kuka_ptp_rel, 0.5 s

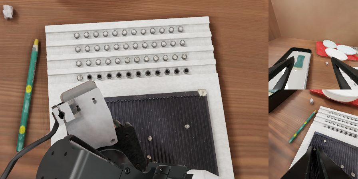R joints 71 88 30 3 28 34, 178 30 39, 61 33 -72, 48 -88 0, 14. L joints 5 2 1 -5 3 -5, 243 265 178, 100 5 -9, 6 -99 11, 95. Camera 4 8 730, 33 -7 -94, 1 -100 7

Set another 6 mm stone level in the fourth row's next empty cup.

R: PTP_REL {A1 0.12, A2 0.11, A3 -0.06, A4 0.27, A5 0.37, A6 0.12}
R: GRIP(0.9)
